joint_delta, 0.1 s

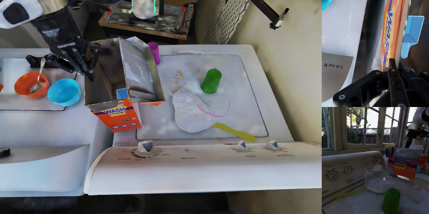R joints -29 33 42 -86 -16 121 -13, 729 78 220, 15 16 -98, -45 89 7, 4. Camera 943 335 555, -45 -10 -89, -24 97 1

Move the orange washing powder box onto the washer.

R509460506447528537603496
